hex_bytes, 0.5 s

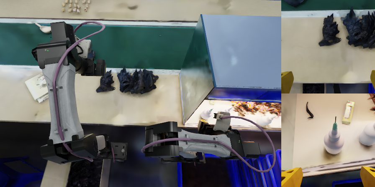R 326 705 194, 12 64 76, 99 0 -16, 69. L -210 519 365, 2 90 44, 100 -1 -3, 94. Camera 810, 0 90 44, 100 0 0

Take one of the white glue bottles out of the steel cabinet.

7FE7F7A787FF7F1801443800800800800800800000
